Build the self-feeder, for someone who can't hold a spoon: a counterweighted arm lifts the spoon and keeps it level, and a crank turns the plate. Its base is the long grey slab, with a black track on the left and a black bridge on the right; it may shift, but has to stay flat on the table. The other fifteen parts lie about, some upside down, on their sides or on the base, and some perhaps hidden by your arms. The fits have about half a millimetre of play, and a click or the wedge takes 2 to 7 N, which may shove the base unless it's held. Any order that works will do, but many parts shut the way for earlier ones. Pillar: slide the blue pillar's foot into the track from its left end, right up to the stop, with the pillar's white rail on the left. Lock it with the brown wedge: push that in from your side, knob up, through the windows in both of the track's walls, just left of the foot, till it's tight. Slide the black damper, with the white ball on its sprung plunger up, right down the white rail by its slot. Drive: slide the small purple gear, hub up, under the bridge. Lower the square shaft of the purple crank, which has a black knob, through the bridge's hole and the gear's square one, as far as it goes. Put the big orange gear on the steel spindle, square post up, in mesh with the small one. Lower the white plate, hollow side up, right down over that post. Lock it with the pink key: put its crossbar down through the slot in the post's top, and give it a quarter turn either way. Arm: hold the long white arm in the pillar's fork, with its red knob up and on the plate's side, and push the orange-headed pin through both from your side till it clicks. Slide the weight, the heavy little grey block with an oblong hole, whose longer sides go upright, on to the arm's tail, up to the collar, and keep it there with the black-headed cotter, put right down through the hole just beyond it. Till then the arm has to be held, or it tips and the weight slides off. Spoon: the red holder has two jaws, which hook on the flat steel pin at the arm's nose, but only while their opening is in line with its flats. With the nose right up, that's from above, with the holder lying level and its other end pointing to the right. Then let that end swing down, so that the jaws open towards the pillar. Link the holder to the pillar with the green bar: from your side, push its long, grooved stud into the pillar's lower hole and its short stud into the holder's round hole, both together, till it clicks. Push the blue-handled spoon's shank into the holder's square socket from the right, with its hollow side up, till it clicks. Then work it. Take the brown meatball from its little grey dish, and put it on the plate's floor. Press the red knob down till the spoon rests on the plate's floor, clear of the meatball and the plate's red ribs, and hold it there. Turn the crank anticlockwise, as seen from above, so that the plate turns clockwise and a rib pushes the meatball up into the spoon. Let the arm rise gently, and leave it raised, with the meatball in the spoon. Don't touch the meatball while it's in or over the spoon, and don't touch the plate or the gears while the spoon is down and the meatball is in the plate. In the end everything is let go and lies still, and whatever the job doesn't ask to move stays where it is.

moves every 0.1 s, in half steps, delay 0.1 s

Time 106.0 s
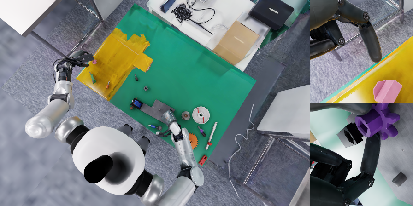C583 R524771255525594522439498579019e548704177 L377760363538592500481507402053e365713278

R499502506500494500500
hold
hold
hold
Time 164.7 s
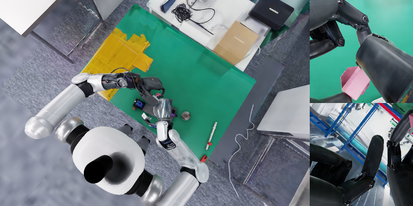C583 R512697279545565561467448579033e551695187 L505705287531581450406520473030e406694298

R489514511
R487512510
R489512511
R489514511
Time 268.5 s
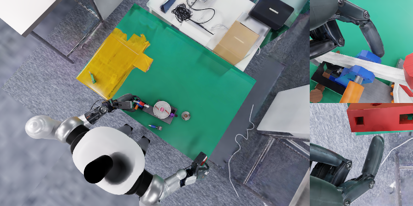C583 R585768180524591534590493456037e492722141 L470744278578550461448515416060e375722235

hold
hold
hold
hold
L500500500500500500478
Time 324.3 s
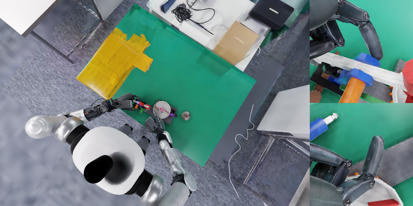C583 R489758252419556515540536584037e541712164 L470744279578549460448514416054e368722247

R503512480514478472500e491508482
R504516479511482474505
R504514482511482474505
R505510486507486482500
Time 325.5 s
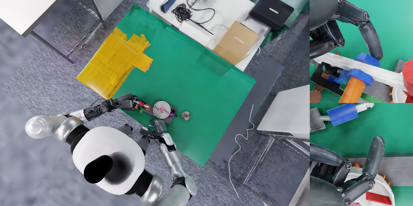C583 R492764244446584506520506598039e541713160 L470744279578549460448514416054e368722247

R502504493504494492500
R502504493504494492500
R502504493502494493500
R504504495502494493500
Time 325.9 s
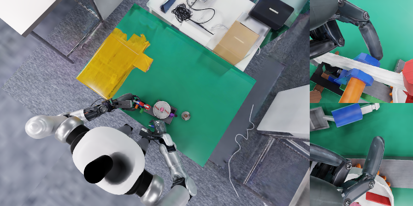C583 R492765242450586506516503599039e541713159 L470744279578549460448514416054e368722247

R504504495502494493500e494504492
R504504495502494493500e493506490
R504504495504496495500
R504504495502494493500
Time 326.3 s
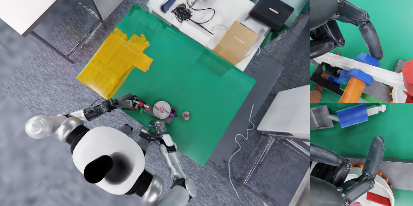C583 R493766242454589505513500599039e541713158 L470744279578549460448514416054e368722247

R504506495502494493500
R504506495502494493500
R504504495502496493500
R503502498
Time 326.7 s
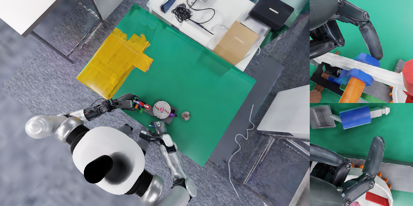C583 R494767241458591505509498600039e541713158 L470744279578549460448514416054e368722247

hold
hold
hold
L500500500500500500520
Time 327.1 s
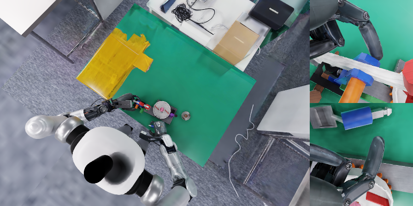C583 R494767240459591505508498600039e541712158 L470744279578549460448514416054e368722247

L500500500500500500520
L500500500500500500511
hold
hold
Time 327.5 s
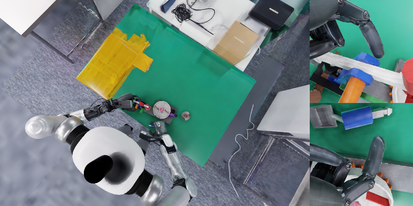C583 R494767240459591505508498600039e541712158 L470744279578549460448514416064e368722247

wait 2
L498504501509500508500
L498510501516500518500
L500510500521500521500
L499510498521500521500
L497512500520500520500
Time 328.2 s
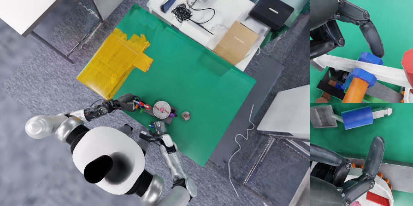C583 R494767240459591505508498600039e541712158 L470745279571562467446518418065e368722248

L497514500519502521500
L500514500517498519492
L503510500515494513492e521504469
L507508500512494509500e526506458
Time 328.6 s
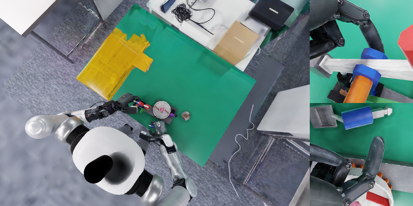C583 R494767240459591505508498600039e541712158 L470748279562575478444522420064e370722248

L504510499509494508500
L501508502506494508500
L502508499505496506491e518502468
L503508500508496507491e522500460
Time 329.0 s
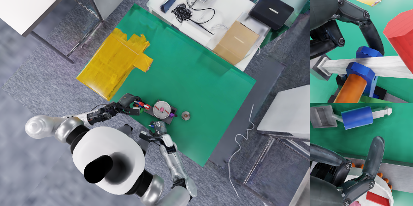C583 R494767240459591505508498600039e541712158 L471749280558580485446524420059e374723243

L503512500509492508500
L501512502509492508500
L502510499509494508500
L502506499505498506500e520498464
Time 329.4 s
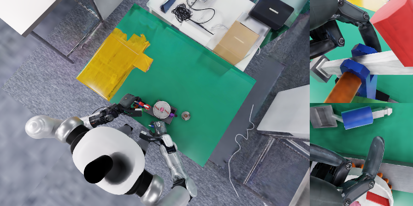C583 R494767240459591505508498600039e541712158 L472751280554584493448527419052e377723237

L503506498509496498487e520496457
L500508500511492491487
L500512500510496493487
L502510503509500495493
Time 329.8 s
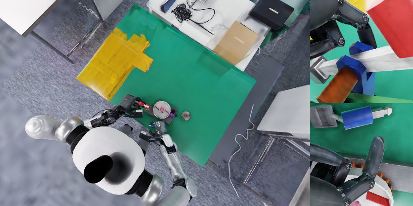C583 R494767240459591505508498600039e541712158 L473751281556583502451535420036e380722232

L501508502506502498500
L498506501503502500488
L497506500500500503488
L497506500500500503489e502498493
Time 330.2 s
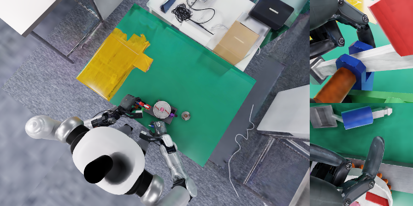C583 R494767240459591505508498600039e541712158 L473752281558581504452539421032e380722232

L497506500
L496506498
L496506498
L496506498
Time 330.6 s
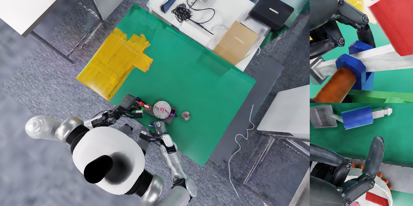C583 R494767240459591505508498600039e541712158 L473752281558581504452539421032e380722232

L497504500
L497504500
L497504500
L497504500
L497504500
L497504500
L497504500
L497504500
L497504500
L497504500
L497504500
R507510500 L497504500
R514520502 L497504500
R517524502 L497504500
R515524503 L497504500
R515524503501500502489 L497504500
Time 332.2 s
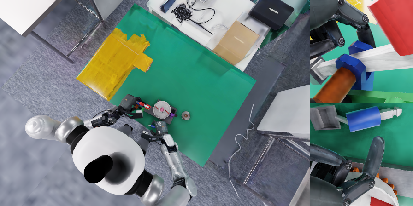C583 R497771241460591506509498600039e541713158 L473752281558581504452539421032e380722232

R514524502501500502489e484510502 L497504500
R507516502500500500484e484510499 L497504500
R497510500498502501490 L497504500
R494504499498500501486 L497504500
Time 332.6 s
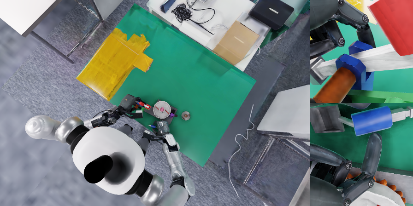C583 R499775241459591506509497600023e539714159 L473752281558581504452539421032e380722232

R497502500498500501490 L497504500
R498500501500500500495 L497504500
R500500500500500500495 L497504500
R500500500500500500495 L497504500
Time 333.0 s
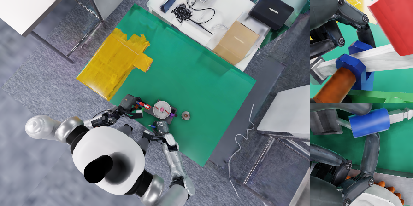C583 R499775241459591506509497600017e539714159 L473752281558581504452539421032e380722232

R500488500500500500504 L497504500
R500476500 L497504500
R500470500 L497504500
R503470500 L497504500
R503470500 L497504500
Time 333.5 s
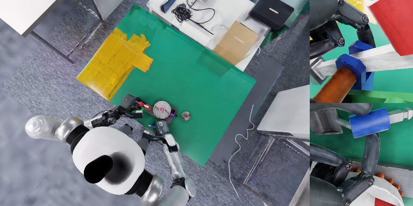C583 R498771241459591506509498600017e540713158 L473752281558581504452539421032e380722232

R503476500 L497504500
R500476500 L497504500
R500474500 L497504500
R503470500 L497504500
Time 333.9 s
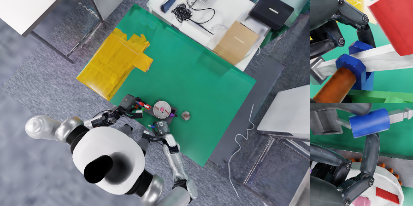C583 R498766241459591506509498600017e542712157 L473752281558581504452539421032e380722232

R503478500 L497504500
R503488500 L497504500
L497504500
L497504500
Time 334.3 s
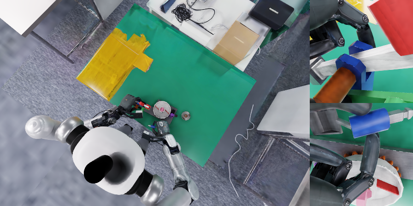C583 R499762241459591506509497600017e543711156 L473752281558581504452539421032e380722232

L497504500
L497504500
L497504500
L497504500
L497504500
L497504500
L497504500
L497504500
L497504500
L497504500
R501492517502504506500e495504506 L497504500
R505466559509514518500e480514523 L497504500
R511436603516524533500e463522541 L497504500
R516418619518528544500e455524550 L497504500
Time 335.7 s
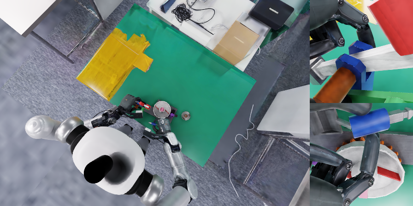C583 R500757249452587512516495599017e541712159 L473752281558581504452539421032e380722232

R519422604517526542500e455522547 L497504500
R514446567513518530500e467514533 L497504500
R504478528505508514500e485506514 L497504500
R499496506 L497504500
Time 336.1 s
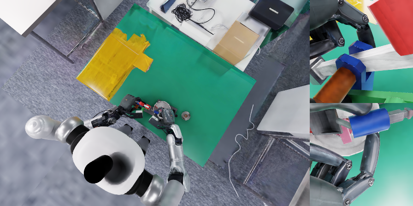C583 R503745266436571529532491594017e534716166 L473752281558581504452539421032e380722232

L497504500
L497504500
L497504500
L497504500
L497504500
L497504500
L497504500
L497504500
L497504500
L497504500
L497504500
L497504500
R496500501 L497504500
R492500503 L497504500
R492500506 L497504500
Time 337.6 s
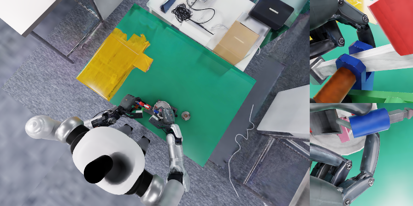C583 R503744267435571529533491594017e534716167 L473752281558581504452539421032e380722232

R495502504 L497504500
L497504500
L497504500
L497504500
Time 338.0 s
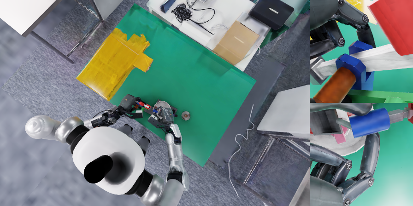C583 R502744267435570529533491594017e533716167 L473752281558581504452539421032e380722232

L497504500
L497504500
L497504500
L497504500
L497504500
L497504500
L497504500
L497504500
L497504500
L497504500
R498500501 L497504500
R497500502 L497504500
R494500502 L497504500
R494500502 L497504500
R494500502 L497504500
R494500502 L497504500
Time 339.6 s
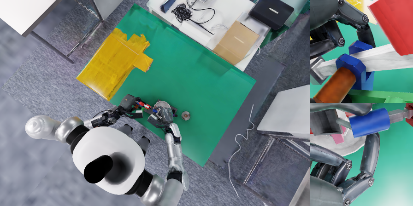C583 R501744268435571529533491594017e533716168 L473752281558581504452539421032e380722232

R494500502502502499500 L497504500
R494500502 L497504500
R491500502 L497504500
R491500505 L497504500
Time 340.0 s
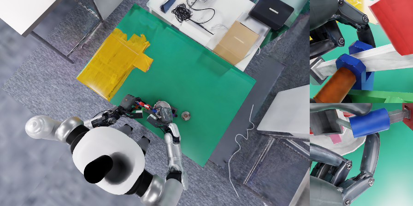C583 R500744268436571530534490594017e532717168 L473752281558581504452539421032e380722232

R491500505 L497504500
R492500503 L497504500
R492500503 L497504500
R492500503 L497504500
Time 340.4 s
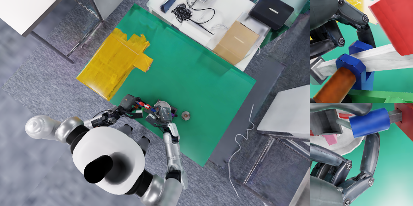C583 R499744269436571530534490594017e531717169 L473752281558581504452539421032e380722232

R494500502 L497504500
L497504500
L497504500
L497504500
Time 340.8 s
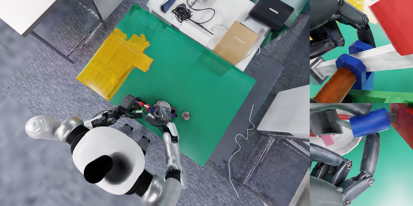C583 R498744269436571530534490594017e530717169 L473752281558581504452539421032e380722232

L497504500
L497504500
L497504500
L497504500
L497504500
L497504500
L497504500
L497504500
L497504500
L497504500
L499504498
R493498500501498502500 L501502494499502498490
R486496501 L505500491
R488496501 L505500491
R487494500501496502500 L509498488
R484492499 L512496486496504498490
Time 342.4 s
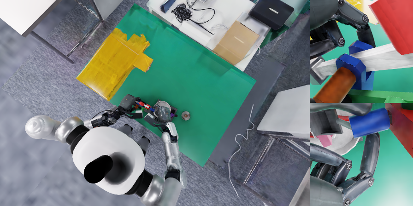C583 R497744270436571530533490594017e530717170 L473752281558581504452539422032e380722232

R484494499 L510496487
R486494501502496503500 L510496490
R483494501501496504500 L511494489
R484492499 L511494489
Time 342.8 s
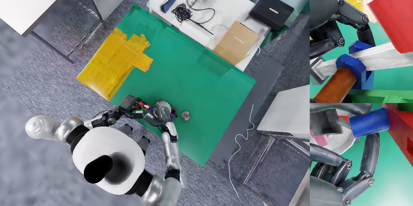C583 R496744270436570530533490594017e530717170 L474752280558581504452538421032e380722231

R484492499 L510494487
R484494499 L510494487499504496490
R486494501 L511494489499504496490
R486496498 L511494489
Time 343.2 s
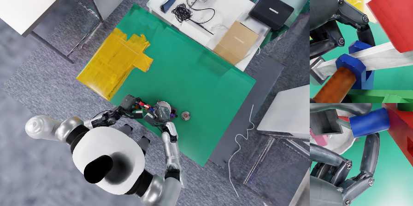C583 R496744270435570530533490594017e530717170 L474752280558581504452538421032e380722231

R485498497 L511494489
R485496497 L510494487
R484494495 L510494487
R486496495 L510496490
R490498497 L508498491
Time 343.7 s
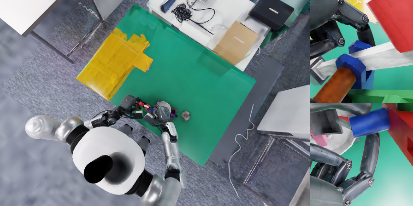C583 R496744270435570530533490594017e530717170 L474752280558581504452538421032e380722231

R493498498501498502500 L505498494499502498490
R494500499 L504500495
R494500499 L505500496
R497500500499500498500 L502500499498502501490
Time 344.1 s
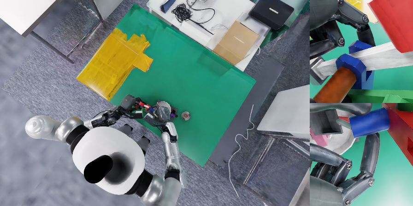C583 R496744270435570530533490594017e530717170 L474752280559581504452539421032e380722231

R500502500 L500502500500500503490
R503504500 L498502501
R506504501 L495504504
R504504499499500498500 L497504502
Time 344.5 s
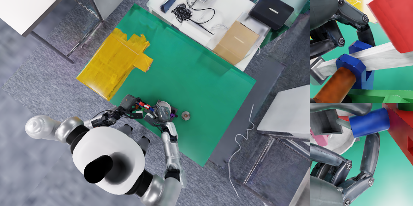C583 R496744270436570530533490594017e530717170 L474752280558581504451538421032e380722231

L497504502
L497504502
L497504502
L497504502
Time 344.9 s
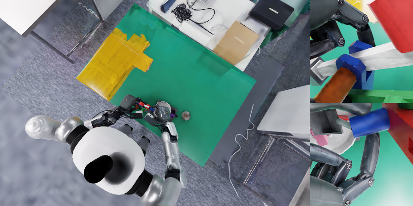C583 R497744270436571530533490594017e530717170 L474752280558581503451538422032e380722231

L497504502
L497504502
L497504502
L497504502
L497504502
L497504502
L497504502
L497504502
L497504502
R500500500500500500524 L497504502
R500500500500500500524 L497504502
R498500501500500500513 L497504502
L497504502
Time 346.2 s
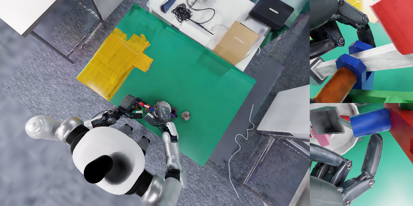C583 R497745270436571530533490594031e530717170 L474752280558581503451538422032e380722231

L497504502
L497504502
R504486499 L497504502
R508476497 L497504502
R510476497 L497504502
R512476499 L497504502
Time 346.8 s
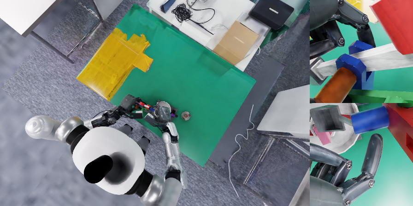C583 R497742269436571530533491594031e531717169 L474752280558581503451538422032e380722231

R513472497 L497504502
R513474497 L497504502
R507474500500502500505 L497504502
R503472500500502500505 L497504502
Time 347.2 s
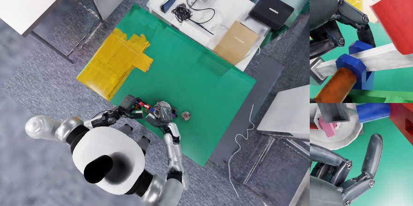C583 R499738269436571530533491594032e533716168 L474752280558581503451538422032e380722231

R501480502 L497504502
R503492500 L497504502
L497504502
L497504502
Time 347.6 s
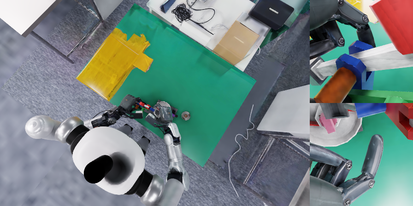C583 R499735269436571530534491594034e534716169 L474752280558581503451538422032e380722231

L497504502
L497504502
L497504502
L497504502
L497504502
L497504502
L497504502
L497504502
L497504502
L497504502
R516500508501500494500e503496508 L497504502
R562498531499502483500e512488526 L497504502
R618490555496506468500e522476551 L497504502
R662476570490512460500e529464571 L497504502
R684460566485516464500e531454580 L497504502
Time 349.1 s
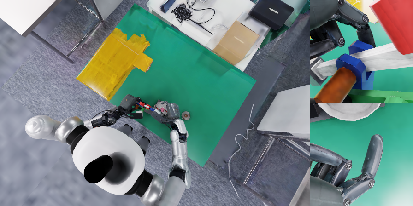C583 R516735276450582528534489593034e536713175 L474752280558581503451538422032e380722231

R679450549481518472500e530446578 L497504502
R653448532479518483500e526444571 L497504502
R612454518481514492500e520452555 L497504502
R564468508488510497500e511468534 L497504502
